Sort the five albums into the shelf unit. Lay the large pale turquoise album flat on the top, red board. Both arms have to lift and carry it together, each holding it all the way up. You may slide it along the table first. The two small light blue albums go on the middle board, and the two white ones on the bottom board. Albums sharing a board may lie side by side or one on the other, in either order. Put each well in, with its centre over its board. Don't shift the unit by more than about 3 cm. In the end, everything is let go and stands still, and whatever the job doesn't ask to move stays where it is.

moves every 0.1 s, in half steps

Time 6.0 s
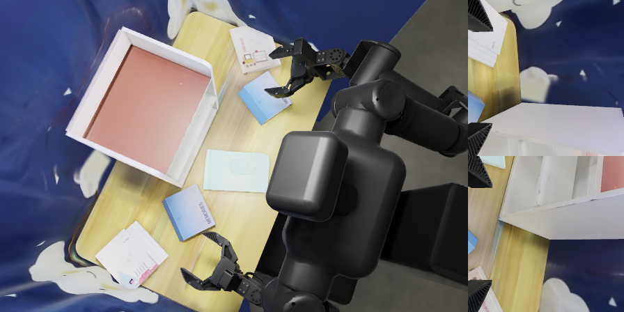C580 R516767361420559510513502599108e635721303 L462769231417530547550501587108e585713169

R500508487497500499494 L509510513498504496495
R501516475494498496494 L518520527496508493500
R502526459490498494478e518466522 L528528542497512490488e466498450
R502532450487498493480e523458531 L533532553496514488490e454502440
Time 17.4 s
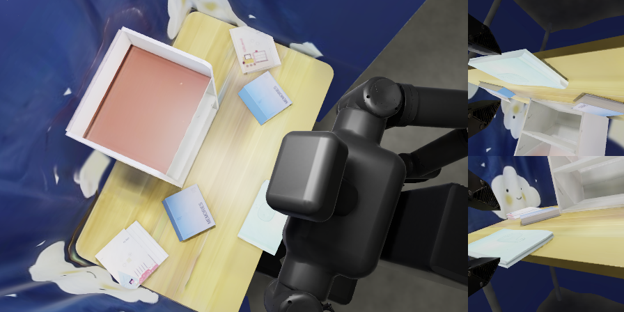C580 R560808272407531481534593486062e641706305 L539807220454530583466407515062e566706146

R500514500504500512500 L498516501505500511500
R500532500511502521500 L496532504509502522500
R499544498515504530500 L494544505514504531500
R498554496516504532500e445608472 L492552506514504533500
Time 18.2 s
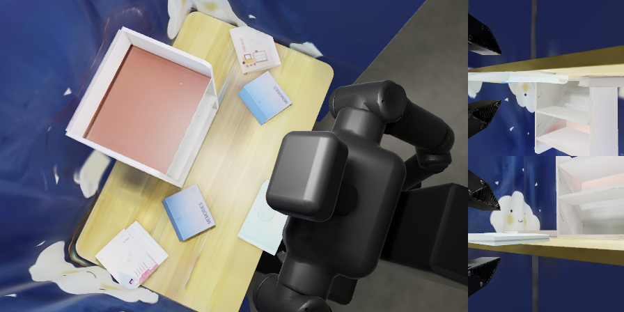C580 R557821271401501487501600500062e625734296 L536820225452501588499400500061e565734162

R440506492502500504489e484522513 L471508548501500502490
R438498493501500502482e492516520 L474498551501500502482
R440496488499496503487 L476496550501500502486
R464496496499498503468 L484498530500500500468
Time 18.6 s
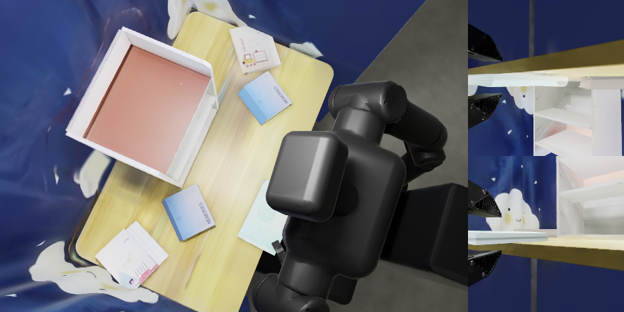C580 R546821269401500487500600500041e623737298 L531821233452501588500400501041e565735164

R488496499501500502474 L496496513502500499473
R502500499500500500482 L502498504500500500481
R502500499500500500493 L501498502500500500493
hold
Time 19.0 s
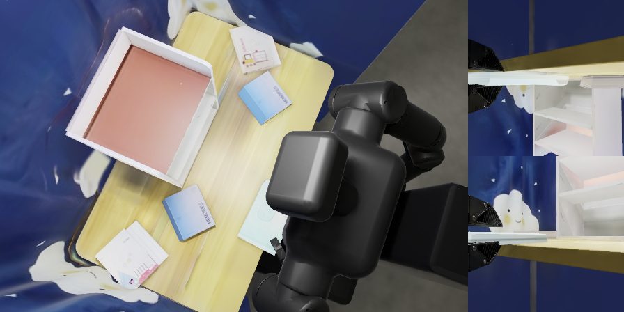C580 R545821269401500487500600500019e622737298 L530821234452500588500400500019e565736164

hold
hold
hold
R500500500500500500487 L500500500500500500487
R500500500500500500487 L500500500500500500487
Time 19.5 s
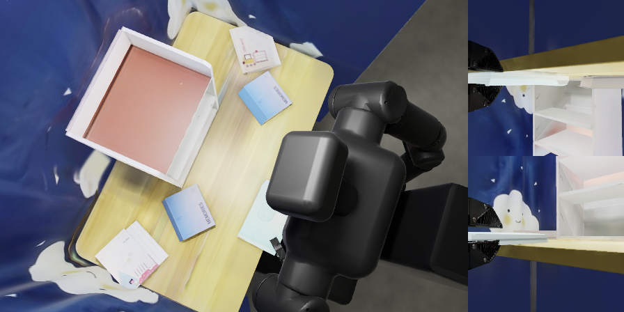C580 R545821269401500487500600500016e622737298 L530821234452500588500400500017e565735164

R500500500500500500490 L500500500500500500490
R500500500500500500491 L500500500500500500490
R500500500500500500491 L500500500500500500490
hold
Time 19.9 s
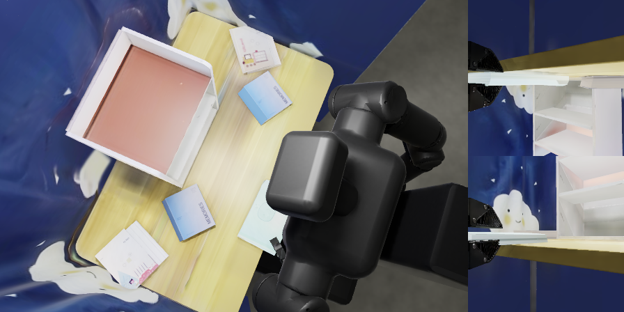C580 R545821269401500487500600500016e623737298 L530821234452500588500400500016e565735164

hold
R500472500 L500474500
R500446500 L500446500
R493430508 L493430508
R483428515e540456547 L483430515
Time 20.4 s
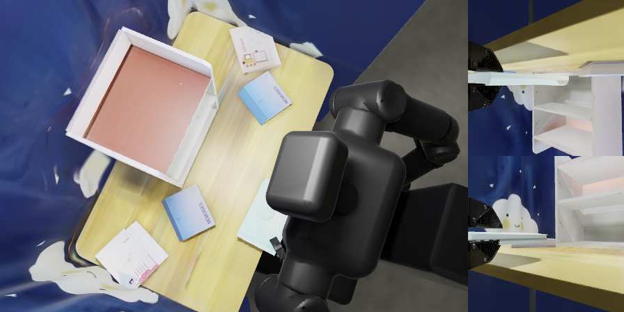C580 R543811271401500487500600500016e629730302 L529811235452501588499400501016e567728159

R459426534502498504490e531464561 L459428534502500504490
R439428549 L439430549503498505490
R428426557503498505490 L430428558504498504490
R428426557501498506490 L430428558504500504490
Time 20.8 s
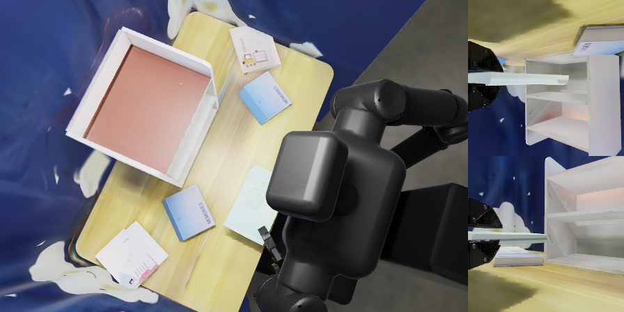C580 R531798281401499487499600501016e633724313 L517798245451499587502400500016e567722154

R428426557501498506490 L429426558
R428424557501498506490 L429426558503500505490
R430424558503498505490 L432424557503498505490
R432424557503498505490e504482538 L433426558
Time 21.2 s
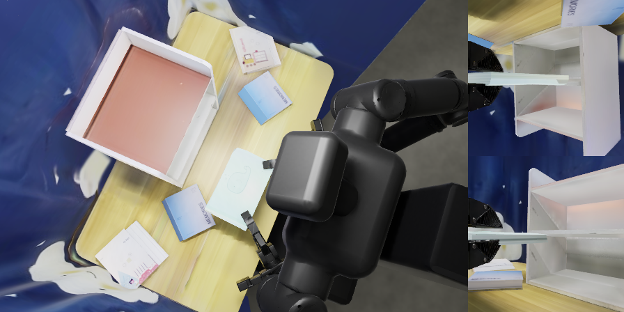C580 R517784292401497486497600502016e634721324 L503784257450498587504400499016e566721153

R439418556501498506490e503478537 L439420558504500504490
R445412555501498506490 L446416557505500506490
R456408551 L457410553
R464404549502496504490 L465406551
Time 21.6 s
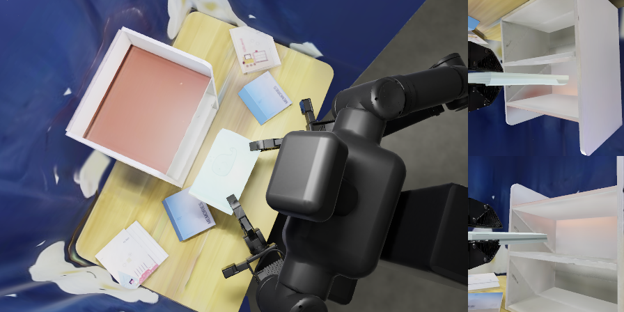C580 R507768304401495485495600502016e634715333 L493767268450495586506400498016e565723153

R474398547 L478400549501498502490e519496511
R482394545e506426551 L486396547e523494515
R489392544e505412545 L492394547
R493390544501496502490 L495392547
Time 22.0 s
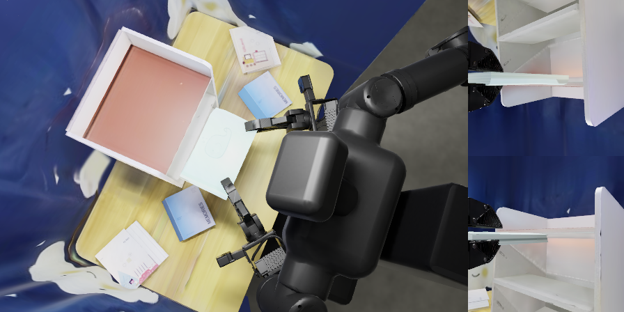C580 R503747314401495484494600502016e635701343 L490747278449495586506400498016e569722156

R493406535 L497408539502498499490
R494422528e503424510 L496424531
R497458513e506458495 L497460517
R501482502 L499484507
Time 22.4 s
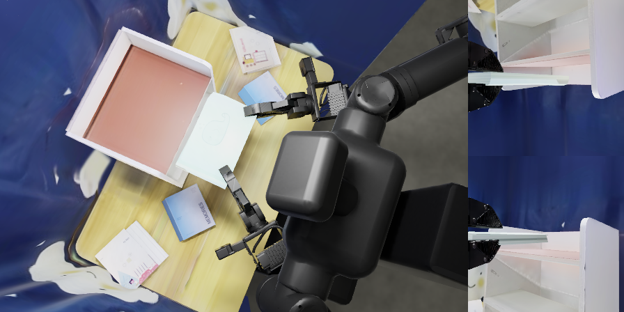C580 R502736319402494484494600503016e635688346 L489735283448495586506400498016e571723159

R501496497 L501500502
R500496496
R500496496
R500496496
R500496496
R500498496
R500498496
R486498503499498498490 L485500505
R472500507 L472502512499500498490
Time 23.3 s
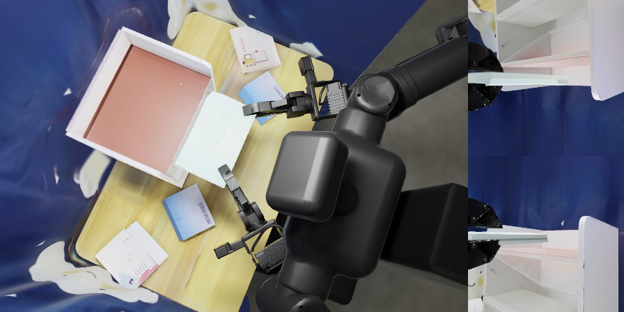C580 R501736320401495483495600502016e634689348 L488735283448496586505400498016e570726160

R450500516498498496490 L452500520498500496490
R437502521496498493490 L437502525496500493490
R446494518e477546525 L446496523
R446494518499498498490e476548523 L446496523499500498490
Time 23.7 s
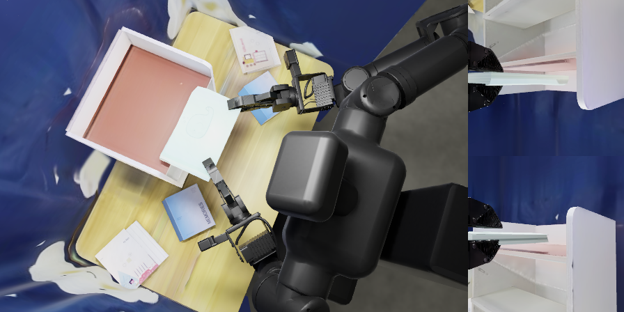C580 R491737324401500483500600500016e629697354 L477736288448500586500400500016e563738166

R437502523497498495490 L439504526496500493490
R445496519498498496490 L446498523
R454498515 L455502518
R457508513 L459512516499500498490
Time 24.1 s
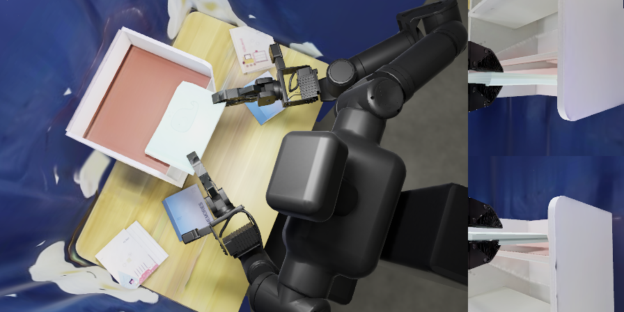C580 R480738328402503483503600499016e622704361 L467737292448502585497400501016e555747172

R462516513e466534522 L463516516e453526508
R467516510e471532514 L469518514e454520503
R480508505499500498531 L484512508500500500530
R491502500499500498531 L496504504500500500530
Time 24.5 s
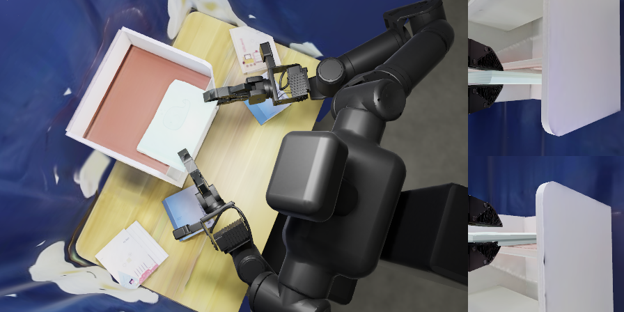C580 R475740329402503482503600499028e617708364 L462740294448503585497400501028e549750173

R498500501500500500525 L501500502500502500525
R500502504500502500510 L500502500500500500509
R499504507
R499504507
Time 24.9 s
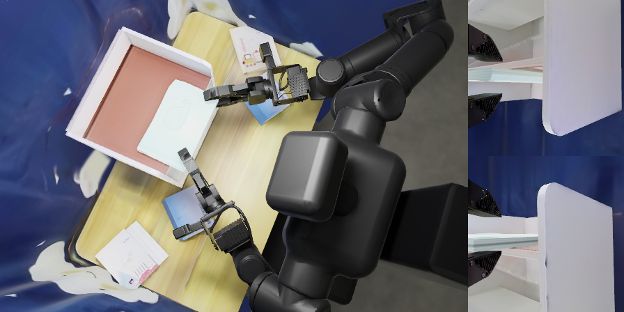C580 R475740329402503482503600499046e617708364 L462740294448503585497400501045e548751173

R500504504
R500502504
R499504503 L500504500
R499506503 L500506500
R524506490 L521506489
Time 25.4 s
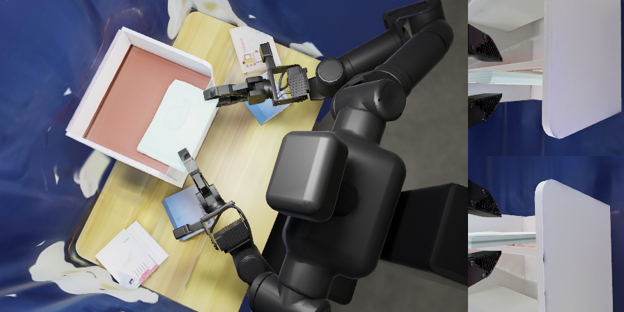C580 R476741330402503483503600499046e618708363 L463741294448503585497400501045e550750173

R552504478 L544504480
R566506471 L556504478
R567508473 L558504477
R537530486e531496464 L534526487
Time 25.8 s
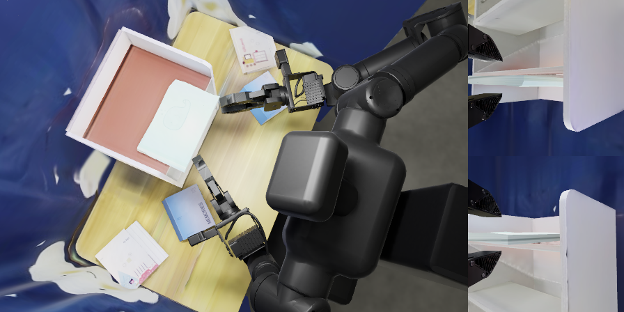C580 R487742325402502482502600499046e625704357 L472742290448502585497400501045e557743167

R510552497e504526485 L510548497
R479536511 L480538510
R458510515 L462512517
R449494519 L450494521
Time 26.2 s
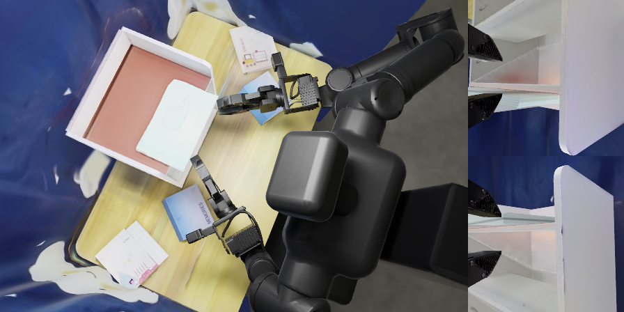C580 R483748327402503483504600498046e623709357 L468748292448503585496400501045e554746169

R449494519 L448496522
R450496521 L448496522
R450496521 L448496522
R450496521 L447496520e443526520
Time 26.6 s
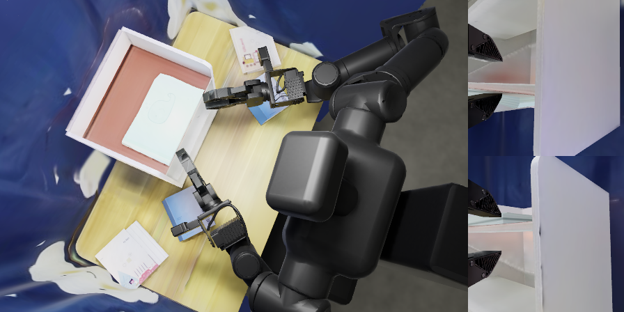C580 R473748331402503483504600498046e616715361 L458748296448503585496400501045e546752174

R449494519e466536508 L447496520e442524518
R496494500e503510492 L498496501
R537494484 L539496485
R553502476 L555500481
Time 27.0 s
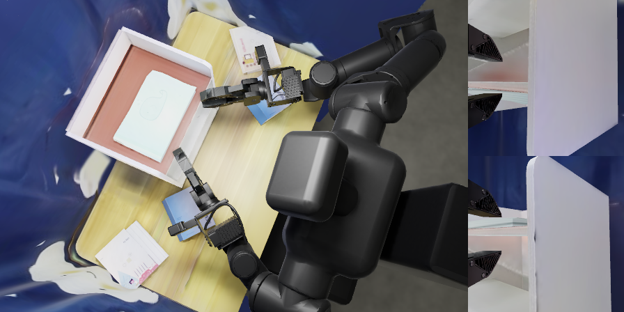C580 R473747331402502483502600499046e616716361 L459747295448503585497400501045e544752173

R538506483 L537502486
R532500488 L529496487
R529494490 L527490486
R527492491 L525490487
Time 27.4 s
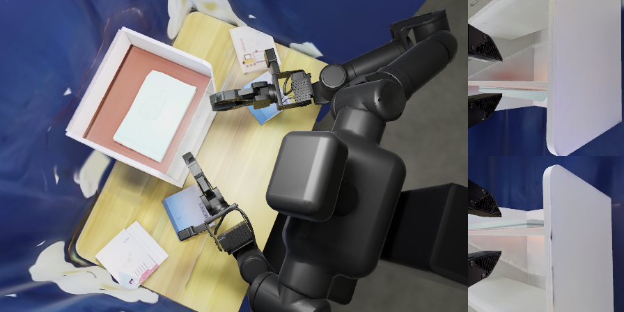C580 R480746328402503483503600499046e621712358 L465746293448503585497400501045e550748170

R521494494 L519492488
R518496495e521492480 L513492491
R515496495e519494479 L510492493
R512496496 L510494493
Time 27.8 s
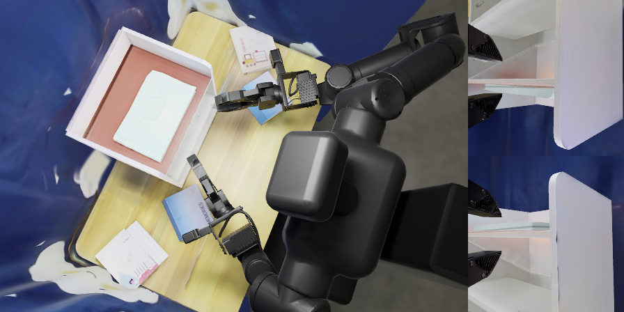C580 R483746328402503483503600499046e625710355 L468745291448503585496400501045e552746167

R511496495 L510494493
R511496495 L508494494
R510494497 L504494496
R506494499 L503492496
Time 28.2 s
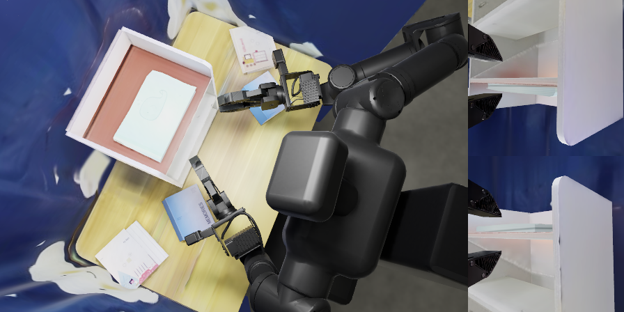C580 R485745327402503483503600499046e626708354 L469745290448503585496400501045e553744166

R504496498 L501494497
L501496497
hold
hold
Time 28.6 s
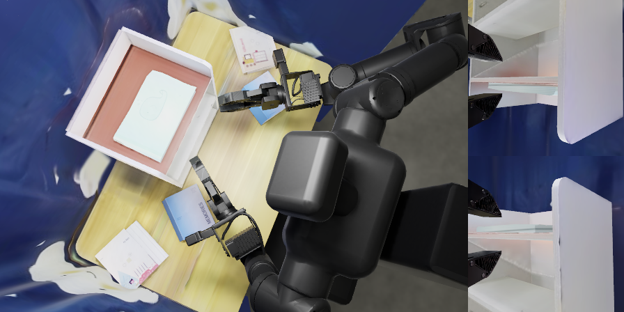C580 R485745327402503483503600499046e627708354 L469745290448503585496400501045e553744166

hold
hold
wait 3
R504500503505498497500 L501504497496500506500
R506502504510494497500 L501510493492500511500
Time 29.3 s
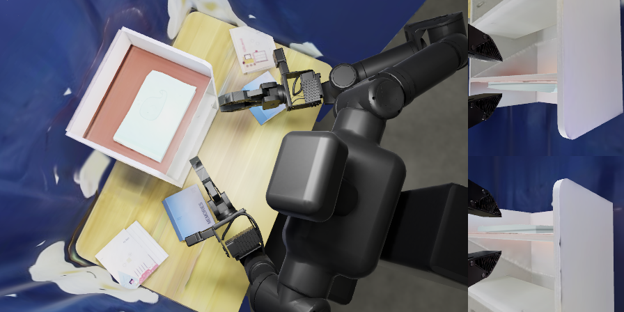C580 R485744327402504482504600501046e627706354 L469744289448503585500400503045e553743165

R512506510520490495500 L504522485485500519500
R516510514529488492500 L505530479480500528500
R520512517533488490500 L506536477479498529500
R520512517533488490500 L506538477479498529500
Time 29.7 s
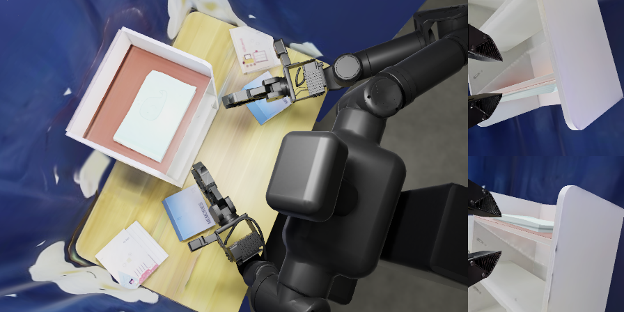C580 R489746329404513475508597521046e628699355 L470749285446503584520403516045e554740161

R520510517533486490506 L508536476479498529500
R520508517533486490506 L508538476477498530500
R519508520533488490506e512478487 L508536476479500529500
R520508517533488490500e512482487 L506536477479500529500
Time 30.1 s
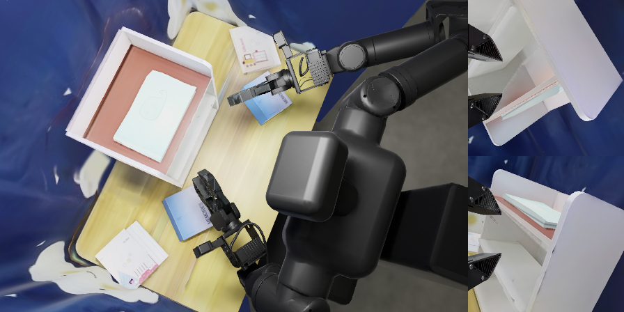C580 R493748332408527470512589544052e630694354 L471755280445503583541414531045e555737158

R518506518534486492500 L505538475477498530505
R518506518534486492500 L508538476477498530505
R520514521534488492505 L508538476479498529505
R522520522533488490505 L508536476479498529500
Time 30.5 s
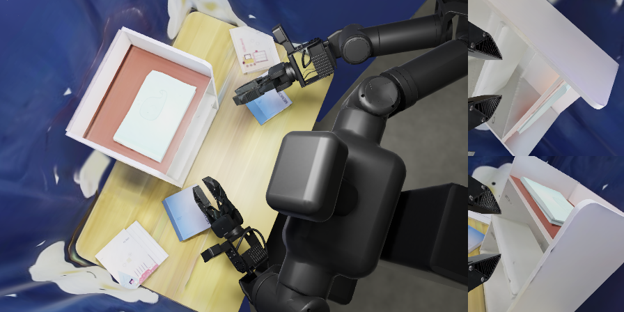C580 R497751335414540469511575565055e631690352 L472761275443503582559432544049e557734157

R526532525533486490506 L508536476479498529500
R526538529533486490500 L506536477480498531500
R529550535531488491508 L505536475479498529500
R531556536529488492506e503502496 L503536476480498526500
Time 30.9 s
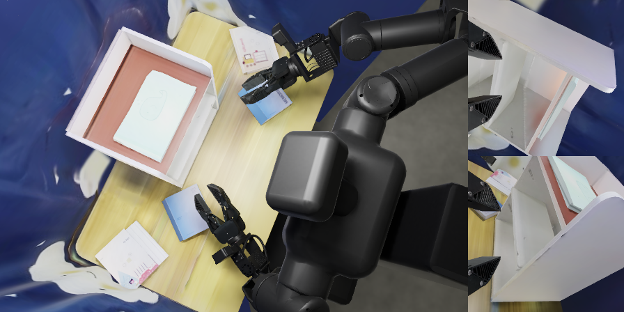C580 R503759341420553472508556582062e631687352 L474767271442502581572454553050e559733157

R522542522517492494505e503506496 L503526483487498518500e514500511
R519540524515494495507 L502524486488498515500e515502512
R523550529520492495506 L503522483485498519500
R526556529520492495500 L503524483485498519500
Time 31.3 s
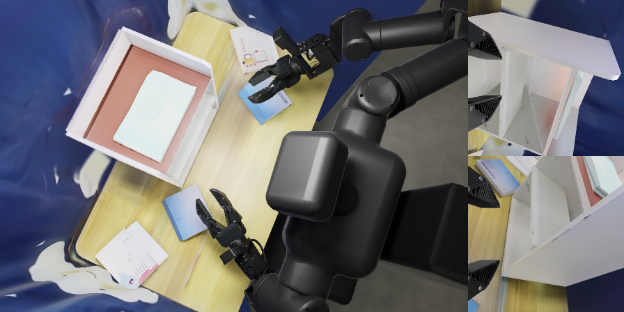C580 R507769347424560475504544590069e631688353 L474771268441502581577471557050e561733159

R525558528520492495507 L501526484487498518500
R528562528519492493506 L501526484488498520500
R528562528519492493505 L498524483486496521500
R529562530521492492507 L495524485486496521505
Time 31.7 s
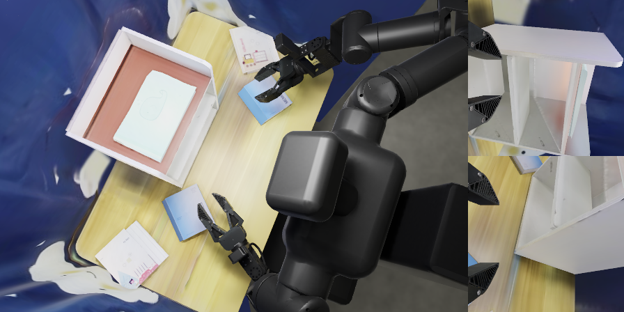C580 R513781353428566480500529596076e630689354 L475775265440501580579488560051e562734160

R528564528521492492506 L493524486486498521505
R528564528520492495500 L493524486486498521500
R531564529520492495507 L491522487486498521500
R529564530521492492506 L490522489486498521500
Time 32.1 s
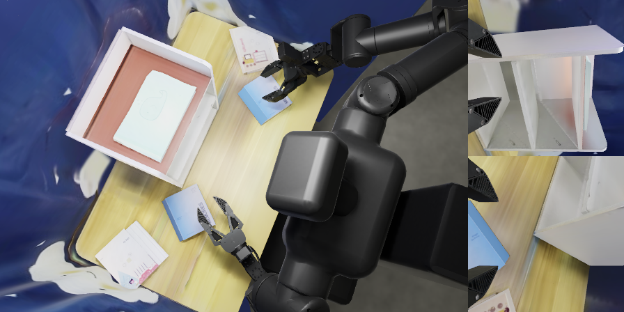C580 R519793359432572487495514599083e628690357 L475779263440499580580507560054e561736162

R526562529521492494500 L488522490486496521500
R523558529520490495505e491520509 L484528490480498505500
R527558527517492494500e491522509 L479532490476502492500
R511532517510496497500 L480526492473504482508
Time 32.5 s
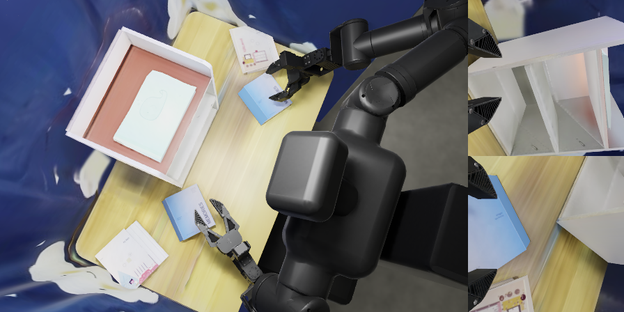C580 R524804365436577493489501599089e626693359 L471785261440511579580517558055e560736161

R502510504 L479528495472502476508
R496498500 L475522499474504475510
L472522503476504474506
L466520504474504475507
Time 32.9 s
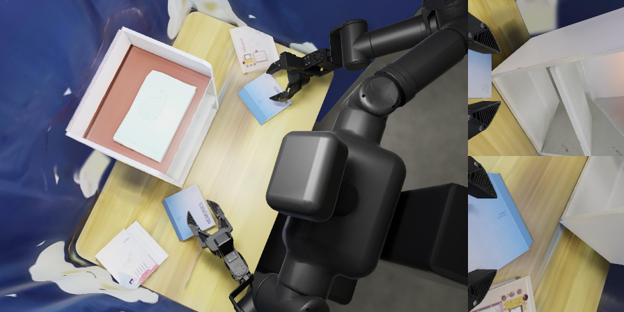C580 R524805365436577493489500599089e625693360 L467793260448539576584512552065e557734157

L463518507475504477505
L460516509475504477507
L461516511476504479505
L472502512487502488500
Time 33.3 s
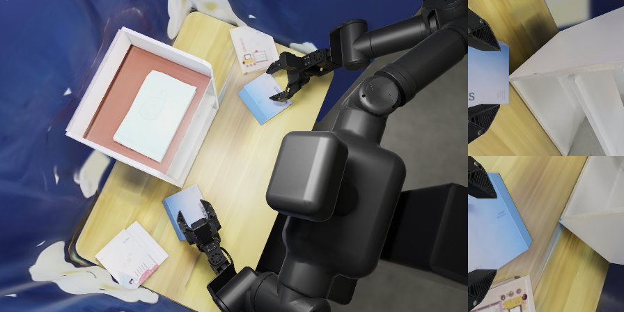C580 R524805365436577493489500599089e625694360 L461798261458560568587507549072e546742159

L477500512491502491506
L484512508487502487505
L478506509487502488500
L483504511491502491500
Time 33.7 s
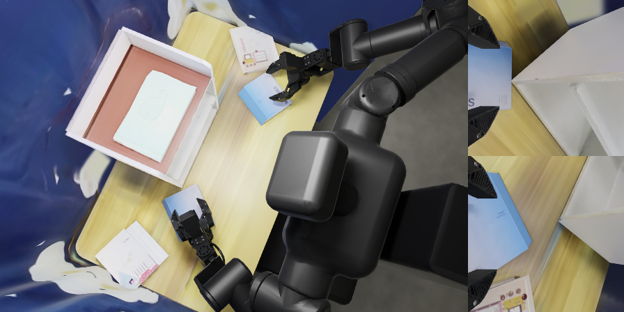C580 R524805365436577493489500599089e625694360 L457800262464569562588503547077e536747163

L488502508496502496500
L492502506496502496500
L494508501494500492500
L491506505494502492500
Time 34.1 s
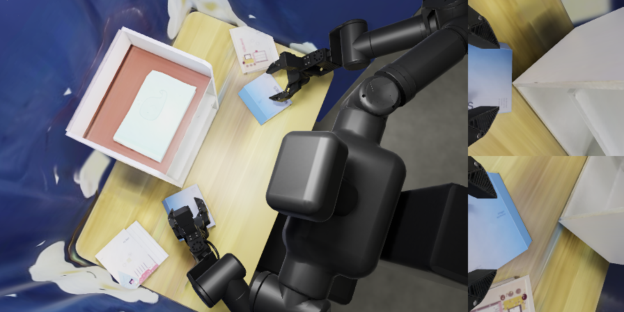C580 R524805365436577493489500599089e625694360 L456801262468573560589501546077e530750166

L489508505495502494500
L489508505493500495500
L495506503496500496500
L498500505
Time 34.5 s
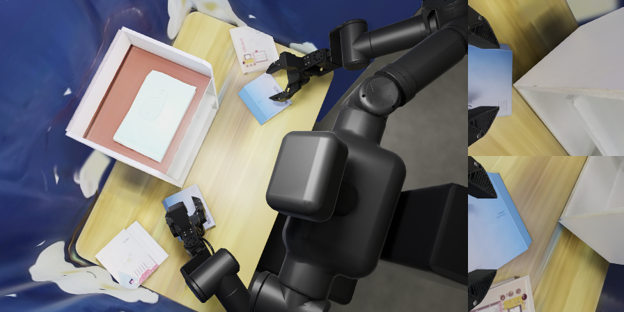C580 R524805365436577493489500599089e625694360 L454802263470576557589501546077e525752168

hold
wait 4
R486506498500500496500 L494506514
R473512496500500491500 L488510526503500501500
R448516490503498487500 L477518543
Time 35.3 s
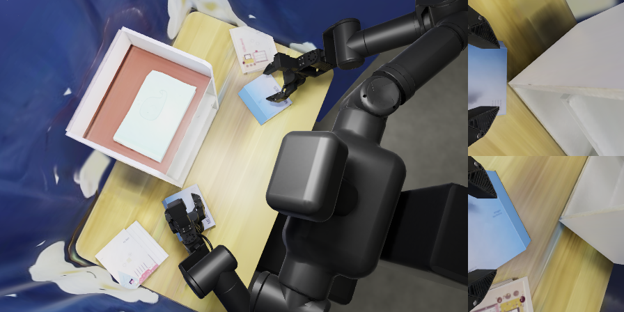C580 R521807365440580494490500599089e621695364 L453804266471576558589500546077e523753171

R436522490503498483500 L469524554504502503500
R440516488502498486500 L472518550
R440520492502498486500 L472522548504500503500
R440530492503498483500 L469526554504500504500
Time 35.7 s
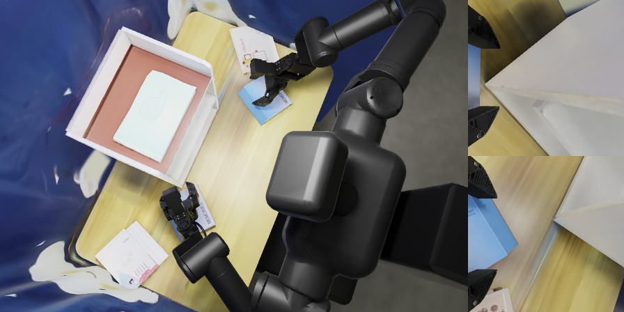C580 R509812362449586494491501600089e603696377 L447808277470574561589500545077e519756178

R451520496504496487500 L478524540
R478530500504496494500 L488532520
R494546501 L491542509
R509562500 L497554504
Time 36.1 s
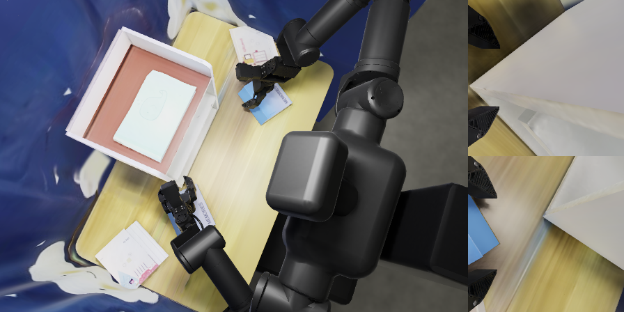C580 R502818362451587495490500599089e580691385 L445815281469573561590500545077e517757182

R512564496 L496554502
R536540491500496496500 L503534476497494499500
R556518483500492496500 L508512449496486497500
R569506476499492498500 L510502439496484497500
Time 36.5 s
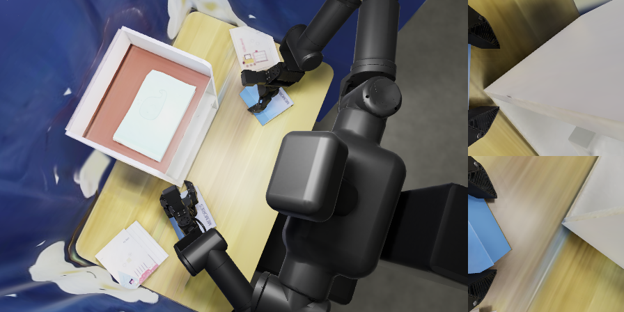C580 R508824360453588494485499599090e576693385 L445820276466573559587500550077e521757180

R570502469499490498500 L510506436496484497500
R552504478498494496500 L509506455496490497500
R549504477499494498500 L511508452494486496500
R557502471500490500500 L512506440493480495500
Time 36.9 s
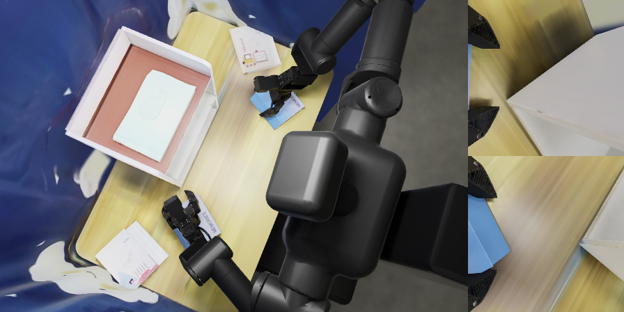C580 R518824355453588490478499597090e588694383 L446820267462575553582500558077e528756177

R564504468498492496500 L515508441493482495500
R563502470499494498500 L518508437492480493500
R565502469500492500500 L521506431492476493500
R565504469497492499500 L523506435494478492500
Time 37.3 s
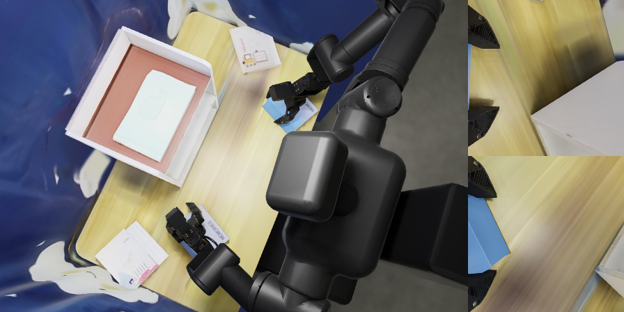C580 R530824348454588487471499596090e605696376 L449821255458579544572500569077e537755177

R565504469498490496500 L527506435493476490500
R566504471500490496500 L531506428491474491500
R560504472498492496500 L530504440494478492500
R552504478499494498500 L535506440494478492500
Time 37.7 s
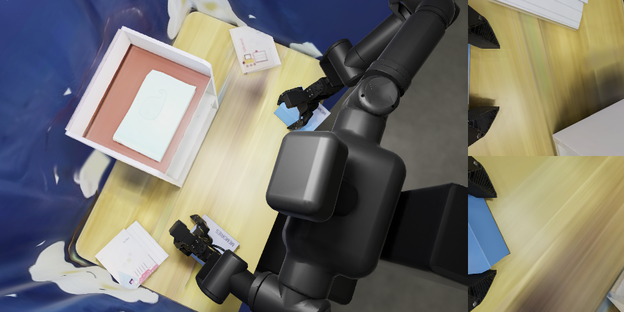C580 R540824343455588483464499593091e612694372 L454822242456583533560500580077e547754179

R548504480499496498500 L537504436494474492500
R543504483498496496500 L540506442494476492500e546484502
R525474487 L543504443497476495500e553474493
R508444494497502499500 L545502439498474496500
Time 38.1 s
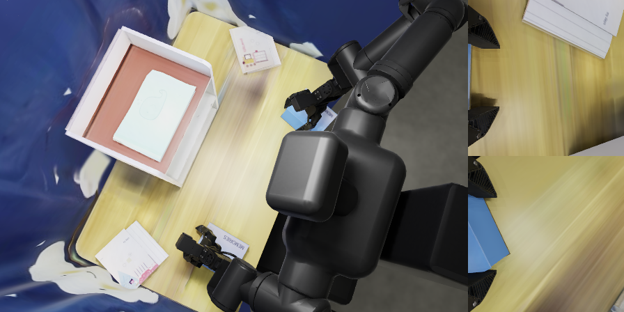C580 R546820339456588481461501592090e617691368 L462822231454586523545500589077e557750180

R498436496e553458455 L549504442498474496500
R516460501492514502500 L554504448498476496500
R529478499485524505500 L558502446499474498500e566448489
R535494503486520503500 L550504457499480498500e546452477
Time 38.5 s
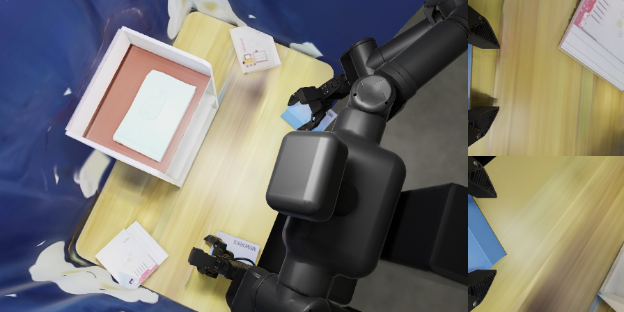C580 R547812338451585479470507595090e626685360 L471822222451586516529499596077e571741181

R540496500484522504500 L550506457496484497500
R542490499479528506500 L552502460497480499500
R555492497476530505494 L559502461499478498500
R553492498476530505494 L557504462498480496500e536444477
